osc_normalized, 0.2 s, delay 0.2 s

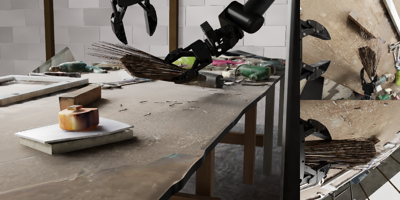R 249 -264 88, 82 23 -52, 56 -51 66, 73. L 277 100 222, -4 -50 -87, -83 -46 30, 66. Camera -23 1308 243, 21 -96 -16, -98 -21 0

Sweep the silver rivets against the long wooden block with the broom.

[-0.012, 0.085, 0.020, -0.081, -0.114, 0.116, 0.14, 0.012, -0.174, -0.020, -0.045, 0.034, -0.151, -0.24]
